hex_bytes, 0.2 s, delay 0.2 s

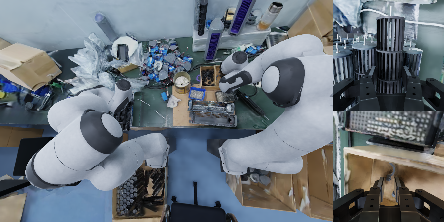R 255 907 491, -3 96 28, 11 28 -95, 18. L -461 825 261, -46 89 -4, 89 46 -1, 39. Camera 939, -17 96 23, 98 17 0

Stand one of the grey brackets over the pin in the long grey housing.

8017FC805800800800FFF80D8236BF7FB7FA7F4FF0
